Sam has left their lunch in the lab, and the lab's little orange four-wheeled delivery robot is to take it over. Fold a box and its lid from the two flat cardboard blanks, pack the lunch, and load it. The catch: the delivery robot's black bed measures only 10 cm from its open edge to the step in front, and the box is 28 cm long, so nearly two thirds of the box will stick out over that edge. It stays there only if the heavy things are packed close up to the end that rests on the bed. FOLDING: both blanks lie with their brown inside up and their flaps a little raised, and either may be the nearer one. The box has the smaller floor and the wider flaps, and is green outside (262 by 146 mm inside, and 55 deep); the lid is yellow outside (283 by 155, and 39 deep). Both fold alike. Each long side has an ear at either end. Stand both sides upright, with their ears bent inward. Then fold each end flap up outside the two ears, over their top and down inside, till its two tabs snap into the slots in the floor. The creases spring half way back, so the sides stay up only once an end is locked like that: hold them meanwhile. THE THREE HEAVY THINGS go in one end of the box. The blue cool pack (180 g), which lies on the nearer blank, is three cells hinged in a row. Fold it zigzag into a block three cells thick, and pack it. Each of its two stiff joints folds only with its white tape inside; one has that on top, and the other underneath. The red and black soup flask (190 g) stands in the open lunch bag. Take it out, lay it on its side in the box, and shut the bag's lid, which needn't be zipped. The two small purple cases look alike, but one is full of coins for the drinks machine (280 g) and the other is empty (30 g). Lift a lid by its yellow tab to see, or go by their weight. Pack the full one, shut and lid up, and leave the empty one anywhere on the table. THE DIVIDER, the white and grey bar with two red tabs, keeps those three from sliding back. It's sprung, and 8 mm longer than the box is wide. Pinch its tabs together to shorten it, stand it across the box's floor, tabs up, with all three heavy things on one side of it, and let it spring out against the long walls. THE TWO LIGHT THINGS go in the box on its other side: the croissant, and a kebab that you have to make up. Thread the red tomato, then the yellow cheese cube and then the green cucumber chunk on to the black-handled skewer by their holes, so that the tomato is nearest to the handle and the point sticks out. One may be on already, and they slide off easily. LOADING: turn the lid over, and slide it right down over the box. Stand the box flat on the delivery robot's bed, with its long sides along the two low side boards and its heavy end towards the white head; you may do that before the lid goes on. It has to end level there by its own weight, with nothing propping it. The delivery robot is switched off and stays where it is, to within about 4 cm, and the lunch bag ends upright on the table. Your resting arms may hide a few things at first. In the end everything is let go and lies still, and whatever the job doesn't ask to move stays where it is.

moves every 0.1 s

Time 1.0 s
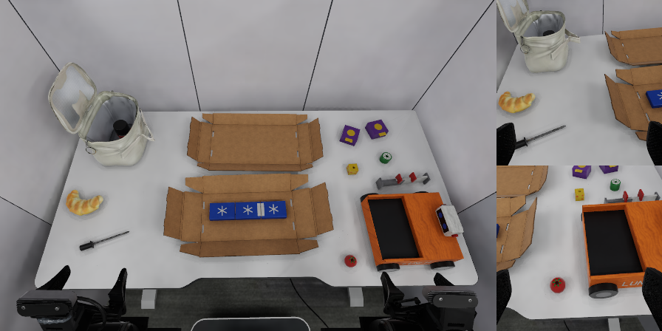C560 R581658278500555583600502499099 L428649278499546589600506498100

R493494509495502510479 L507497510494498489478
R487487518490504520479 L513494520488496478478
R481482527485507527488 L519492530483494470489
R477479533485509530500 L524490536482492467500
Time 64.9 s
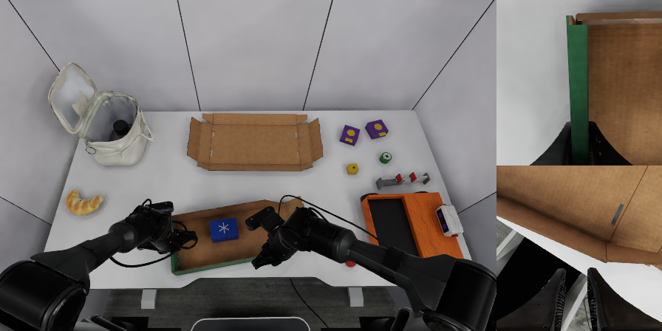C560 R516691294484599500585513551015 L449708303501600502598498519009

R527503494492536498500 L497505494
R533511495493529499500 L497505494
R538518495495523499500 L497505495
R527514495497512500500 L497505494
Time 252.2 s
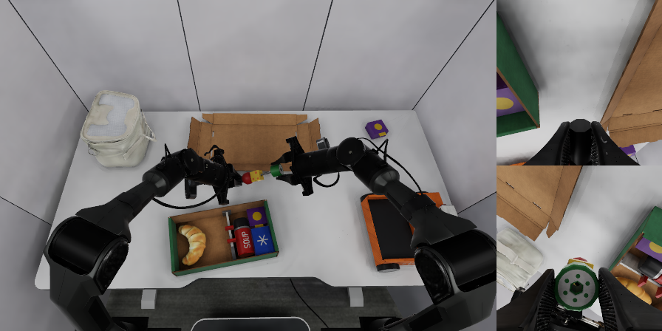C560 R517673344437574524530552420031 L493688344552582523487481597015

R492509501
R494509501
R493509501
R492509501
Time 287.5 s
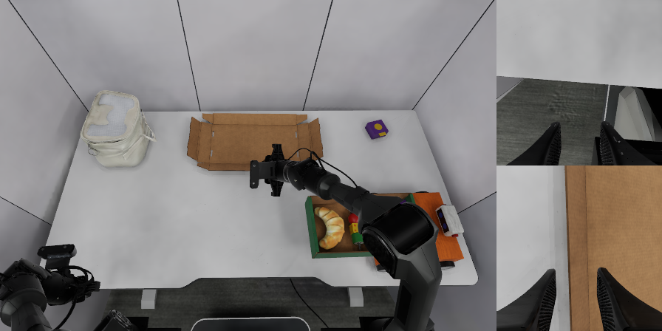C560 R511699360465580549502449586030 L399696273501600503599499514029

R500503497 L479511500499495500500
R500503497 L492502501
R500502497 L496500502
R500502497 L497499502
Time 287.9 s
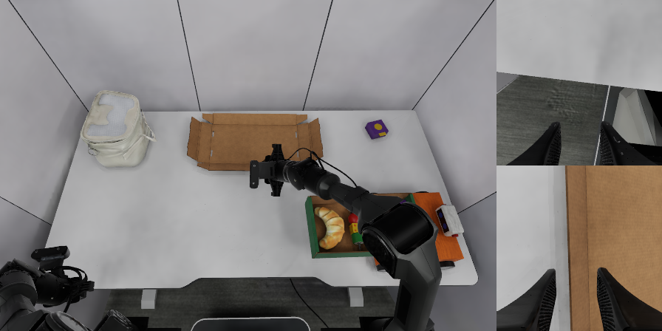C560 R511699360465580548502449586030 L396698272501600501599499517029

R500502497 L497499502
R500502497 L497500502
R500502497 L497499502
R501502497 L497499502
R501502497 L497499502
R501502497 L497499502
R501502497 L498499502
R501502497 L498500502
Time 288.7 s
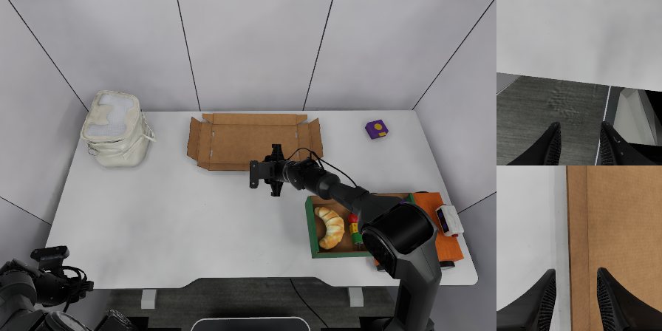C560 R511699360465581548502449586030 L396698272501600502599499516029

R501502497
R501502498
R500502498
hold
hold
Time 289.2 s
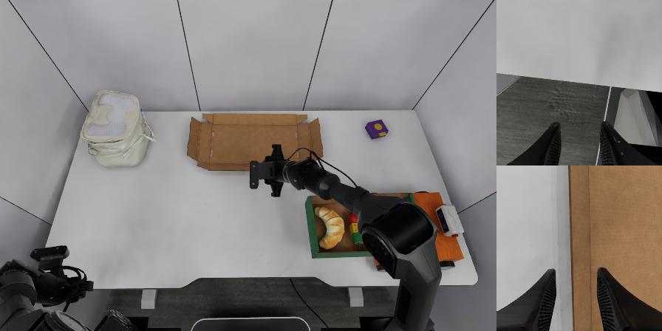C560 R511699360465581547502450587030 L396698272501600502599499516029

hold
hold
R497508504
R494515508
R495513508
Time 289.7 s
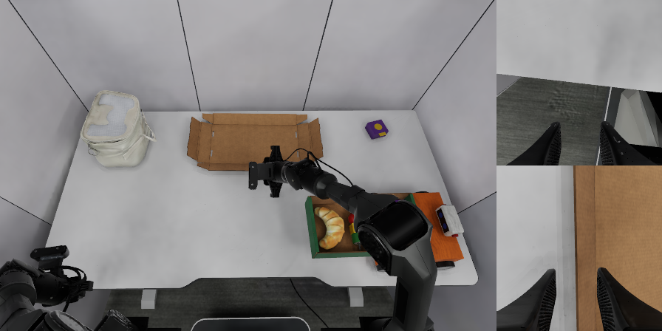C560 R511703360466582546501452587030 L395698272500600502599499516029

R494511510
R493507511
R492506512
R494503510
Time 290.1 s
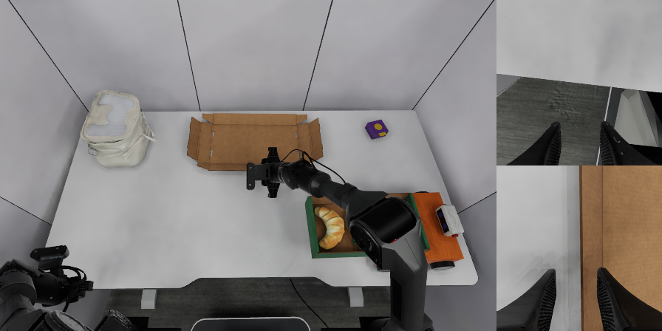C560 R509707362467583545500453588030 L395698272500600502599499516029

R495501509
R495501509503500501500
R494502510503500501500
R494502510503500501500
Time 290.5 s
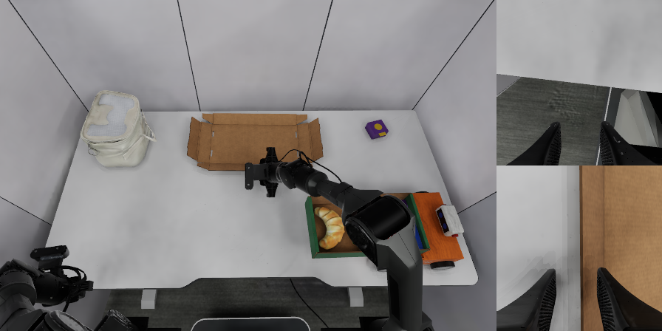C560 R508709363467583545500452588030 L395698273500600502599499516029

R494502510
R495500509503500502500
R496498507503500502500
R497498505
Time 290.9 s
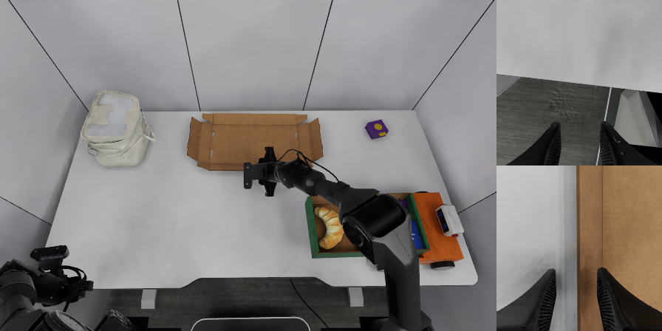C560 R508710364467583546500452587030 L395698273500600502599499516029

R498498505
R498498504
R498498504
R498498504
R498498504
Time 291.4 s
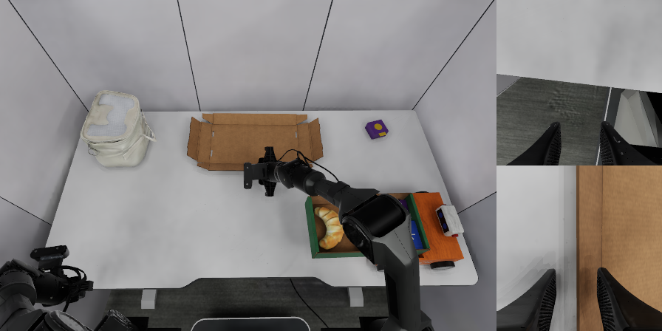C560 R507710364467582546499451587030 L395698273500600502599499516029

R498498504
R499498504
R499498503
R499498503
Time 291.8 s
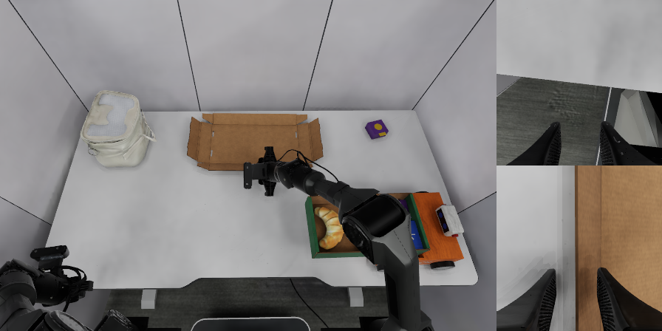C560 R507710365466582546500451587030 L395698273500600502599499516029

R499498503
R499498503
R499498503
R499498503
R499498503
R499498503
R499498502
R500498502
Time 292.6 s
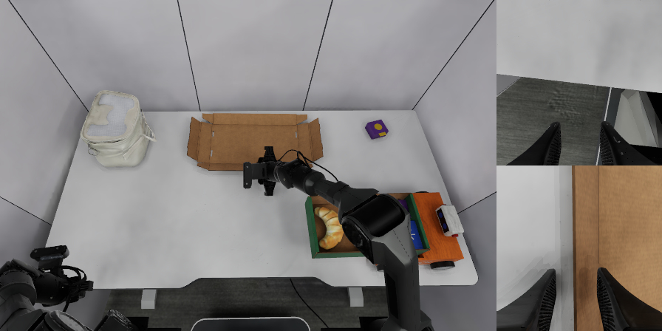C560 R507710365466582547500450587030 L395698273500600502599499516029

R500498501
R500498501
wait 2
R500498501
hold
R500499501500500500470 L500500500499500500540
R500499501500500500470 L500500500500500500540
R500499501500500500484 L500500499500500500540
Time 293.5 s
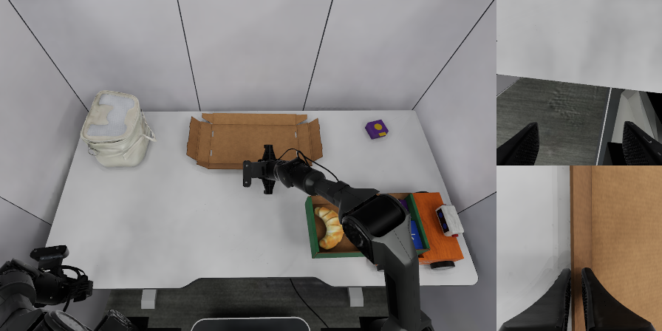C560 R506708366465580548500448586006 L395698273500600502599499516069

R502503498498500499494 L500500499500500500536
R503507495497500499500 L501500499500500500523
R503507495497500499500 L500500499500499500508
R503508494497500499500
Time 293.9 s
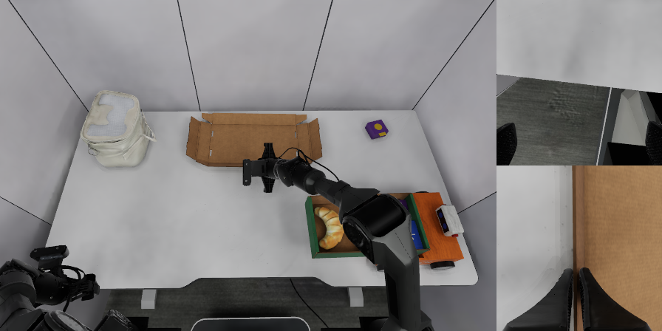C560 R506708367464579549501448585004 L395698273500600502599499516098

R503508494497500498496
R503508494497500498496
R501507491496500498497
R499506488495500499497
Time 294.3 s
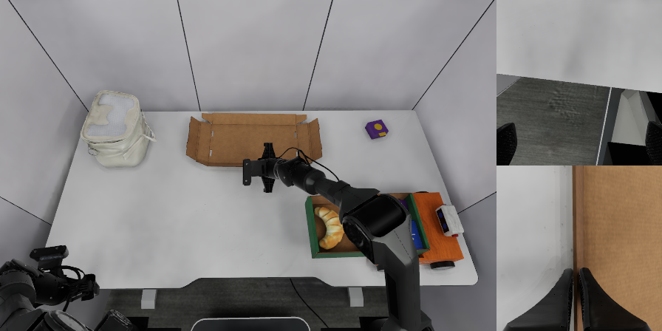C560 R506707367464579549501447585004 L395698273500600502599499516098

R493503478493500499497
R486501468491499499497
R481501457489498498500
R481502451487497497500
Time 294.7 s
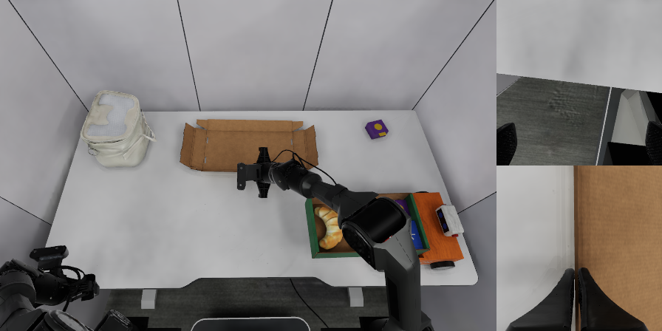C560 R501706360463582544501453588002 L395698272500600502599499516098

R487502460490497497500
R489503460489497497498
R488503458489497497498
R489504459489497497498
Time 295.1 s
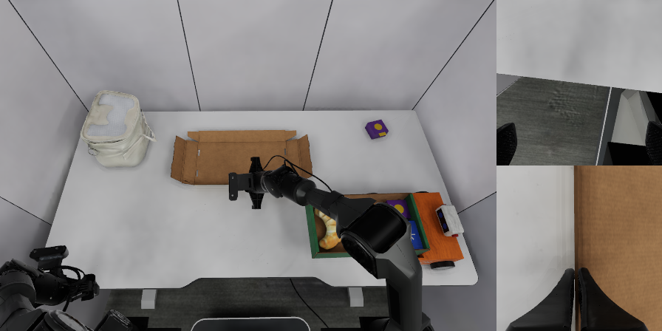C560 R496706349463586536498461592002 L395698272500600502599499516098

R487504455488497498498
R487504453487497497498
R488504456488497497498
R487503455488497497498
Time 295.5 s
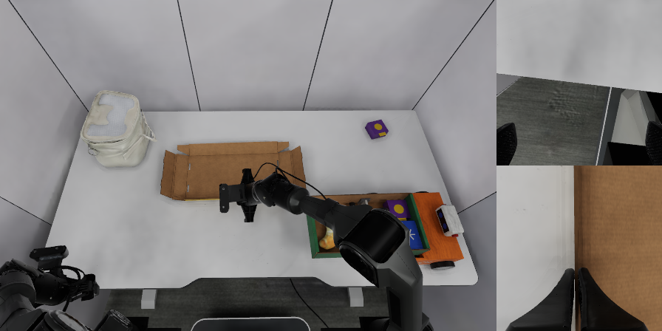C560 R491706339463589527496469595002 L395698272500600502599499516098

R487503453488496497498
R489504457489497497498
R487504456489497497498
R485504455489497497498
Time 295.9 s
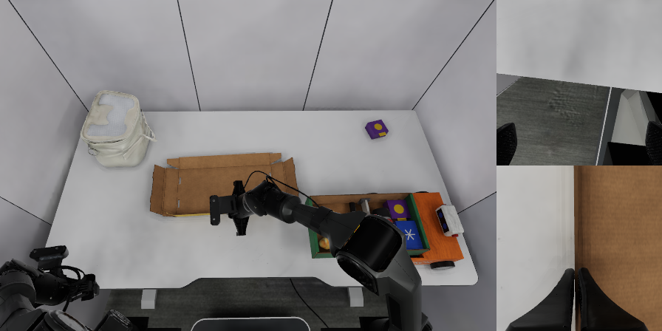C560 R485706327462591517493479597002 L395698272500600502599499516098

R488503461490497497498
R485503461491497497498
R481503460491497497498
R484503467492497497498
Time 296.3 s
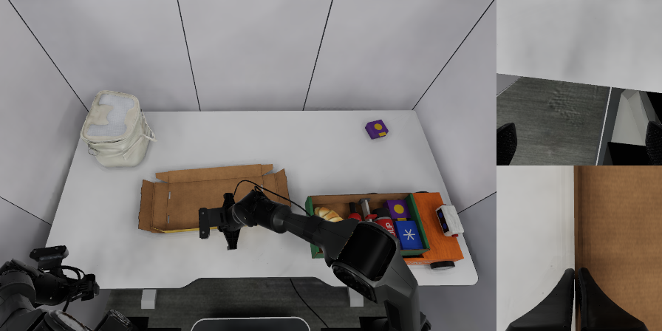C560 R479706316463592510490486598002 L395698272500600502599499516098

R481503467492497498498
R478504467493498498498
R483504473494499498498
R479503471495499498498
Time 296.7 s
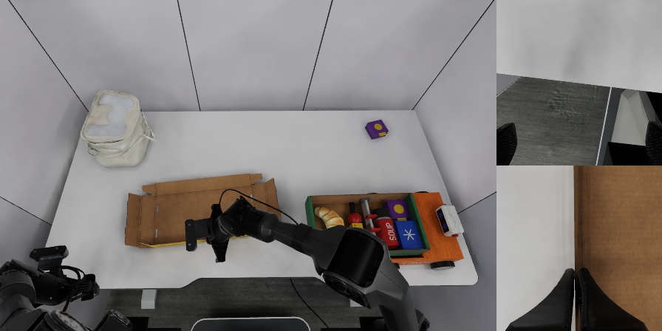C560 R472706307463593504488491599002 L395698272500600502599499516098

R476503471495499497498
R482504476496499497498
R479504475496498497498
R477504475496498497498
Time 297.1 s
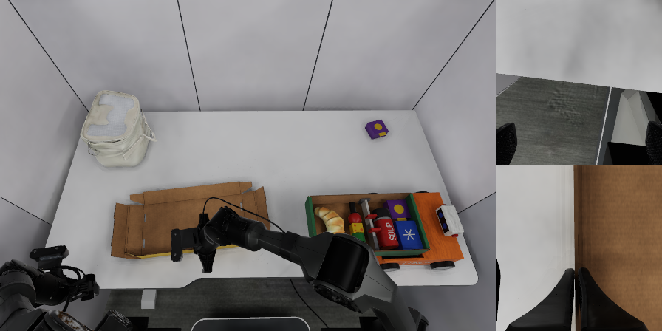C560 R464706300463593500487495599002 L395698272500600502599499516098

R482504480497498497498
R480504477498498497498
R477505475498498497498
R482505479498499497498
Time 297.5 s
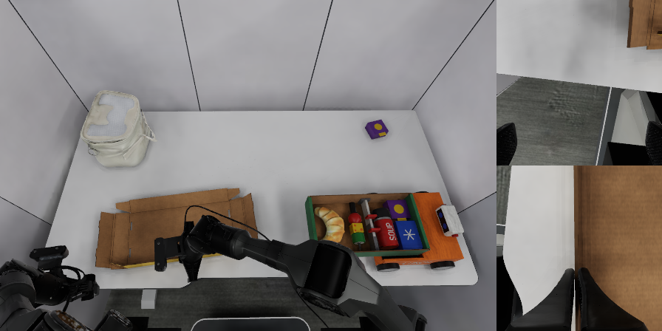C560 R455706294463593498485496599002 L395698272500600502599499516098

R482507477497498497498
R481508476497499496498
R486507481498499496498
R500516485498499495498
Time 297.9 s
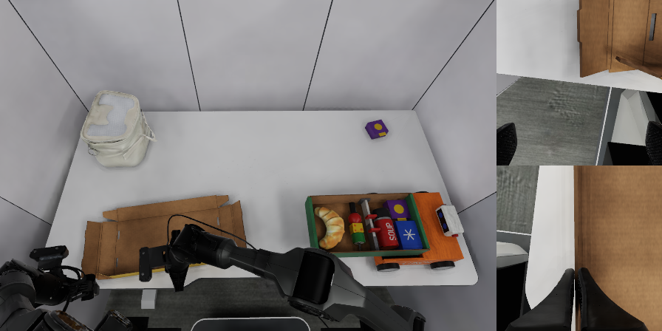C560 R449706289463593496485498599002 L395698272500600502599499516098

R511524490498499493498
R516529492498499492498
R516528492498499492498
R518532492498499492499
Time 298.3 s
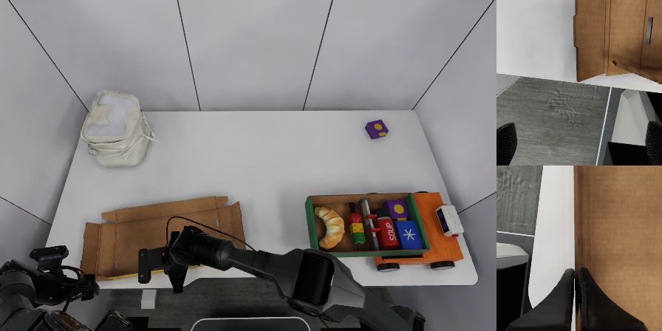C560 R448706288463593496485498599002 L395698272500600502599499516098

R520536491498499491498
R521538491497499490498
R522540491497499489498
R524542490496499488498
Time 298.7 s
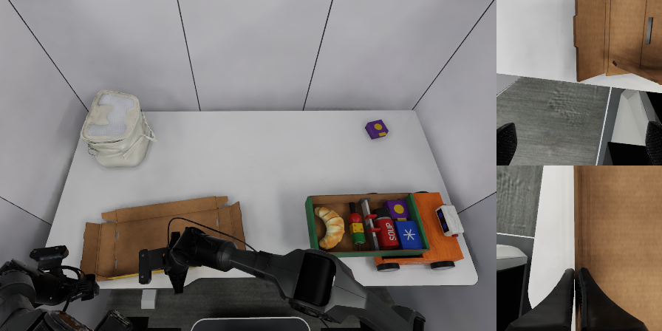C560 R448706288462592497485497599002 L395698272500600502599499516098

R524544490496499488498
R525546490496499487498
R526546490496499487498
R526546490496499487498
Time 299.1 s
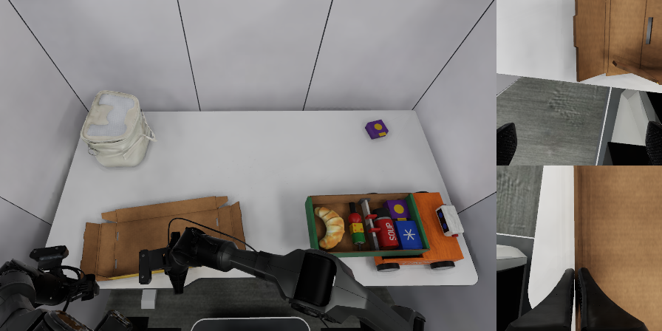C560 R448706288461592497485497599002 L395698272500600502599499516098

R526546490496499487498
R526546490496499487498
R526546490496499487498
R526546490496499487498
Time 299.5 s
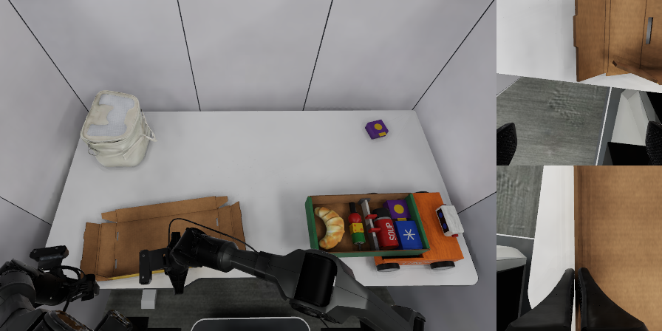C560 R448706288461592498485496599002 L395698272500600502599499516098

R526546490496499487498
R526546490495499487498
R526546490495499486498
R526546490496499486498 L499512504
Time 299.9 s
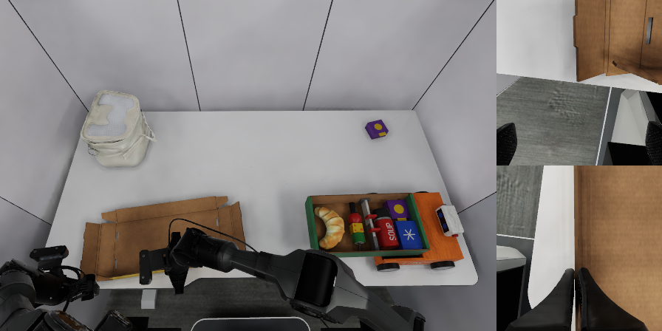C560 R448706288461592498485496599002 L395698272500600502599499516098

R525546489496499486499 L498525508499501500500
R525546490496499487498 L496529515
R525546490496499487498 L496527520
R525546490495499487498 L495516524
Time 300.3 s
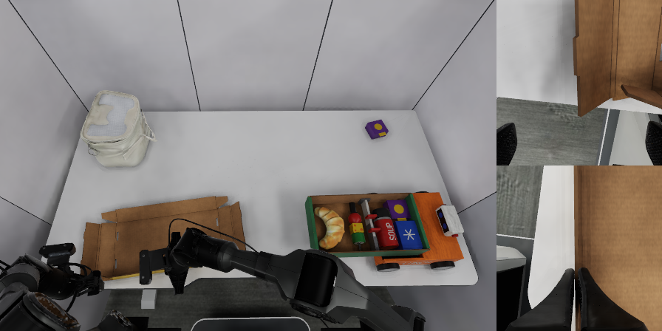C560 R448706288461592498485496599002 L394707276501600501599499516098

R526546490495499486498 L495507526
R526546490496499486498 L495495526
R526546490495499486499 L493487525
R525546491496499487499 L499482532499500501500
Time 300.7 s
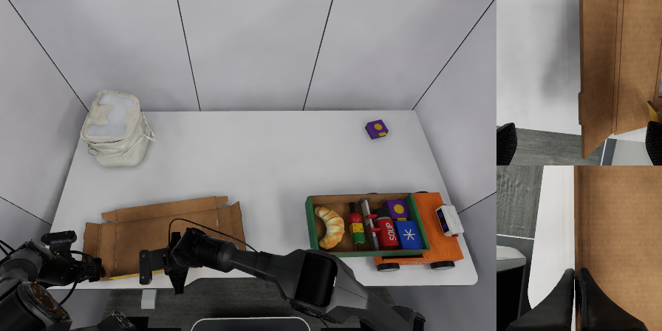C560 R448706288461592498485496599002 L393706283499600502599500516098

R525546490496499487498 L506479538497501500500
R525546490496499487498 L518485555495502500500
R526546490495499486498 L526492568494502499500
R526546490495499486499 L532497577494502499500
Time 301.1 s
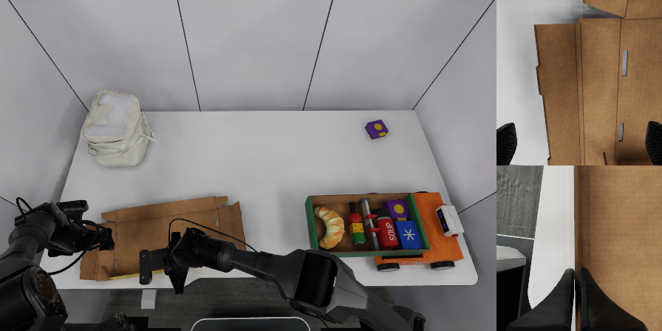C560 R448706288461592498485496599002 L397701300500600500599500514098

R526546490495499486498 L533499580494502500500
R525546490496499487499 L534499580494502501500
R525546490496499487498 L534500580494503501500
R525546490496499487498 L525509561492503501500
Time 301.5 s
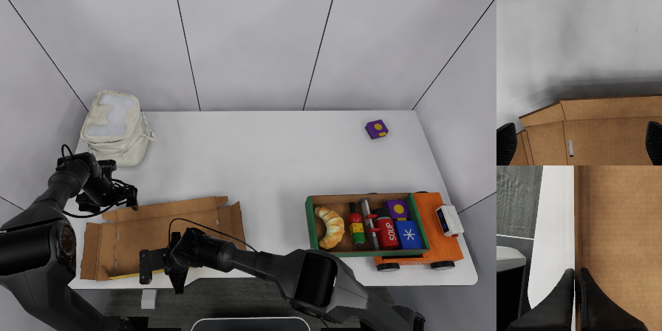C560 R448706288461592498485496599002 L409701331501600495599500512098

R526546490496499486498 L515518541490504502500
R526546490495499486498 L505525519489504503500
R526546490495499486498 L501527507489504503500
R525546490496499487498 L499523499491504502500
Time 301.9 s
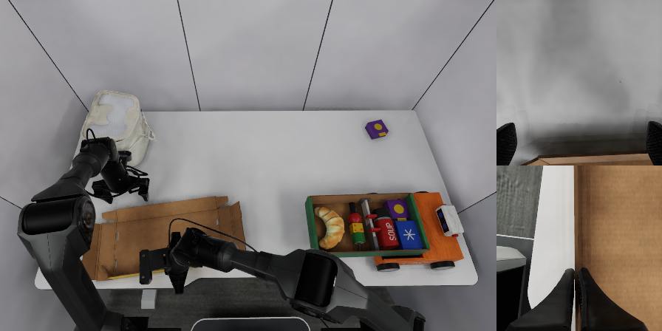C560 R448706288461592498485496599002 L411709338500599484600501509098

R525546490496499487498 L500519496493504501500
R525546490496499487499 L500512493494504501500
R526546490496499486498 L501506490495505501500
R526546490495499486498 L501502487496506501500
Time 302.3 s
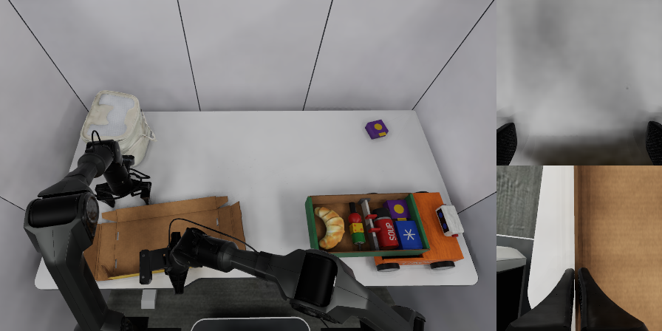C560 R448706288461592498485496599002 L412713337500598480600501507098

R526546490495499486498 L502502483495507501500
R525546490496499487498 L502501481496507501500
R525546490496499487498 L502500481497507501500
R525546490496499487498 L503499476496508501500
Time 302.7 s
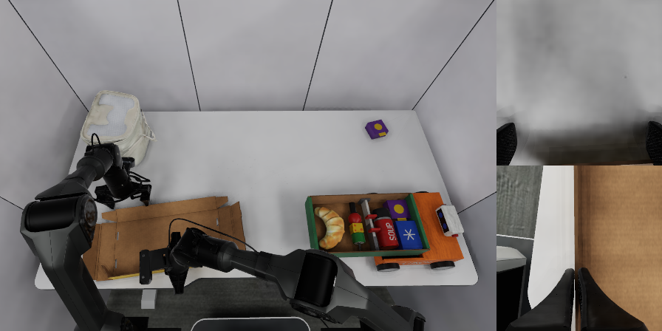C560 R448706288461592498485496599002 L412712336499599483600502506098

R526546490496499486498 L504499471495508500500
R526546490495499486499 L504499468495507500500
R526546490496499486499 L504500466495505500500
R526546490496499486498 L504501465494500500500
